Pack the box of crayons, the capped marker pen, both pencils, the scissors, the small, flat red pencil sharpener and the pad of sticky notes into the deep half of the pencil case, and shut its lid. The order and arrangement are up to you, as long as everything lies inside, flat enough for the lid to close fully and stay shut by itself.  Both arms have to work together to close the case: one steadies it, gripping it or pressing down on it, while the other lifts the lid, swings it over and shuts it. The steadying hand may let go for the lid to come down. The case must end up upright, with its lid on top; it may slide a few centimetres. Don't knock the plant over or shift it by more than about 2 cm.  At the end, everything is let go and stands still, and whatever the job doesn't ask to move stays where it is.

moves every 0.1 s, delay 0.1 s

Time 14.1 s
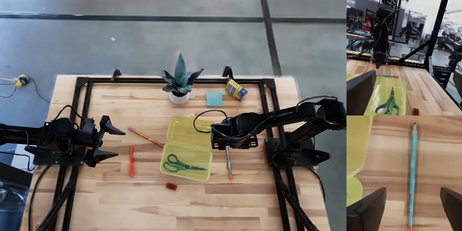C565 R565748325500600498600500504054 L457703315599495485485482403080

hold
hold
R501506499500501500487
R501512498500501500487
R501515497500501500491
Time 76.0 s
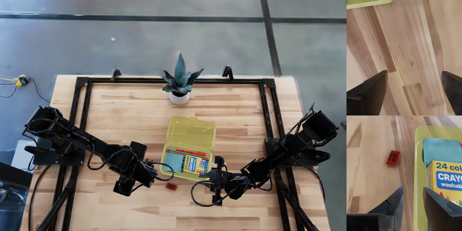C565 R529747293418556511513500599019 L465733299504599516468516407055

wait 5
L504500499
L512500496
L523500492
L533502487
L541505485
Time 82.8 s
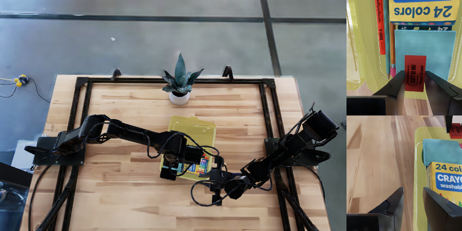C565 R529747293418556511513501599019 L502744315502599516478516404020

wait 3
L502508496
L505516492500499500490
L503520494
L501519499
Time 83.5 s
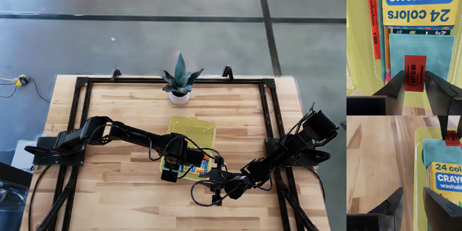C565 R529747293418556511513501599019 L503748313502599516479516404020

L500511500500500500514
L500504500500500500513
L500500500500500500511
hold
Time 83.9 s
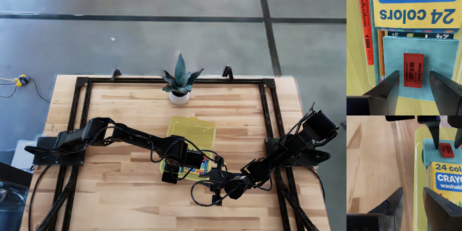C565 R529747293418556511513501599019 L503752313502599516480516403031

hold
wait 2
L500490500
L499480500
L500470500
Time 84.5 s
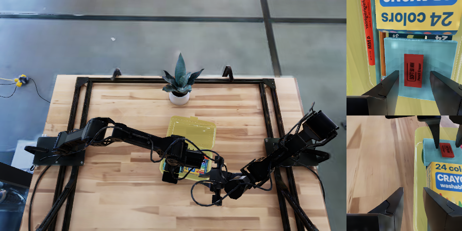C565 R529747293418556511513500599019 L504750313502599516480516403031

L499464500
L499469500500500500540
L499478500500500500540
L500490500500500500536
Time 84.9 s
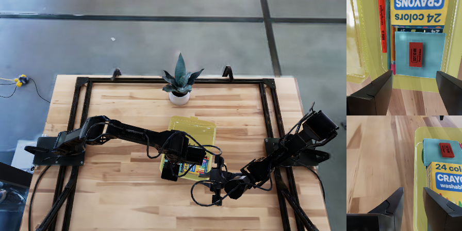C565 R529747293418556511513501599019 L503737313502599516479516403054

L500497500500500500516
L500500500500500500506
hold
hold
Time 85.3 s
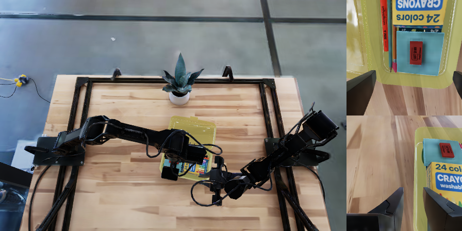C565 R529747293418556511513501599019 L503736313502599516479516403080

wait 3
L500501501
L501503503497500499500
L502507506493500498500
L503508510490501496500
L503510514487502495500
L503511517485503492500
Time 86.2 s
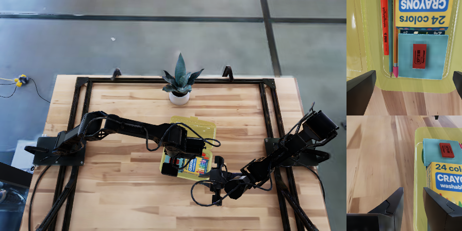C565 R529747293418556511513501599019 L504738316506600506479507402080

L501511519484503490500
L500510520484504487500
L497508521484505484500
L494505522485506481500
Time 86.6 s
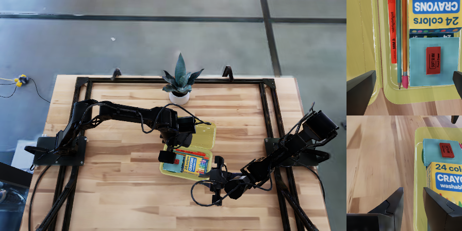C565 R529747293418556511513501599019 L504743324520597483475489404080

L490502522487506480500
L486500522489506478500
L482498520491507477500
L479495517494507476500
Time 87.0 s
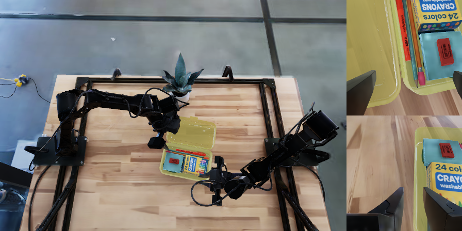C565 R529747293418556511513501599019 L498744335547580463461481410080

L477493515496506477500
L476492510498506477500
L475492508499505479500
L477493505500504482500
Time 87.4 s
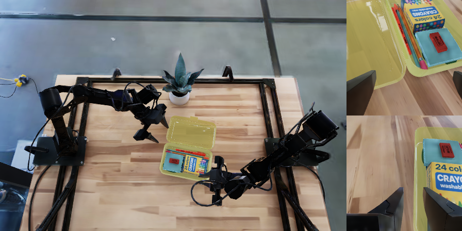C565 R529747293418556511513501599019 L490741339564563456451490414080

L480494503501503486500
L485495501501502489500
L491497500501501493500
L497498500501501497500
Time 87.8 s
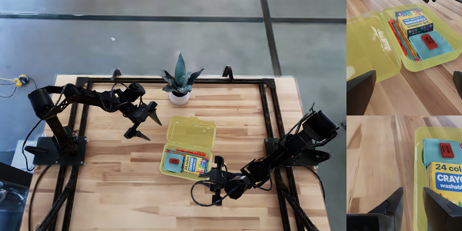C565 R529747293418556511513501599019 L483739341574549454447501415080

hold
hold
hold
hold
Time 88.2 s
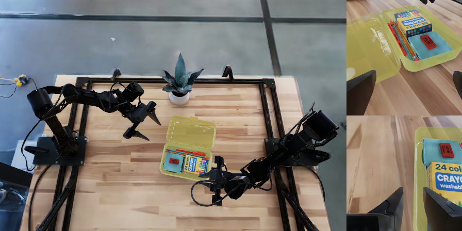C565 R529747293418556511513501599019 L483739341574549454446502416080

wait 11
R499503501 L499505500
R498507501 L499512500
R497509503 L498516499
R496509503 L499516499
R497507502 L499512499
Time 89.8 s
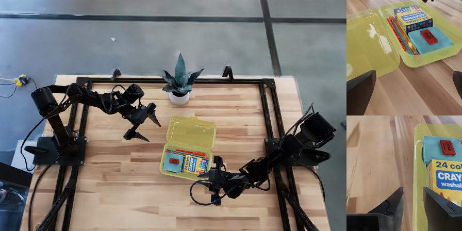C565 R528749294418556511514501599019 L482743341574549454446502416080

R499506501 L500512499
R500506500 L502512499
R500506500 L502513499
R499506499 L502511499
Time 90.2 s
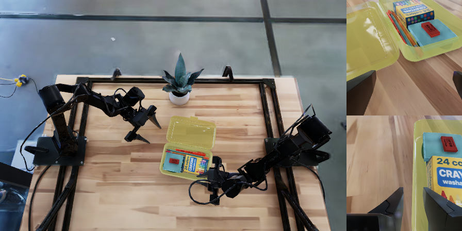C565 R527752294418556511514501599019 L483748340574549454446502416080

R499506500 L501510499
R500504500 L501508499
R500502500500500500481 L502507500
R500501501500500500481 L503507500
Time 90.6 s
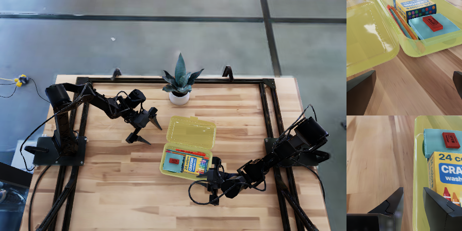C565 R527754294418556511514501599014 L483752340574549454446502416080

R500501500500500500492 L503506499
R501502501 L503506499
L503505500
L502505500
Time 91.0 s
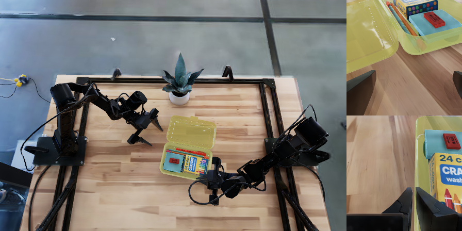C565 R527753294418556511514501599003 L485754340574549454446502416080

L501505500
L502504500
L503504500
L502504500
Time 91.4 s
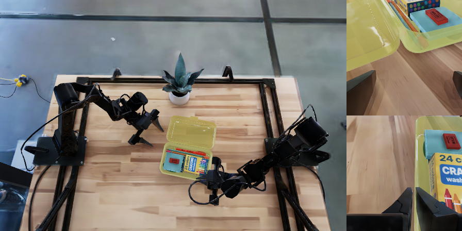C565 R527753294418556511514501599003 L485756340574549454446502416080

L502504500
L502504500
L503504500
L502504499
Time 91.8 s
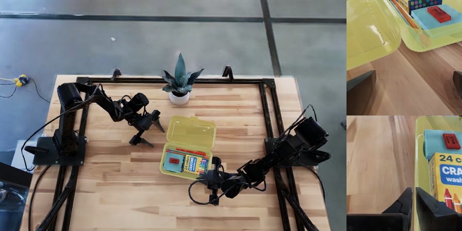C565 R527753294418556511514501599003 L486758339574549454446502416080

L502504500
L502503500
hold
hold
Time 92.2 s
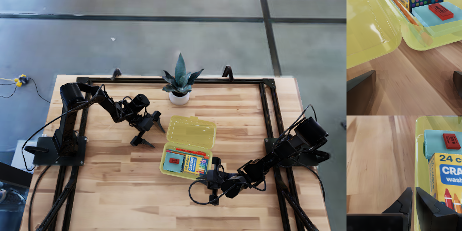C565 R527753294418556511514501599003 L487759339574549454446502416080

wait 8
L505501500
L511501498
L513501498
L510500499
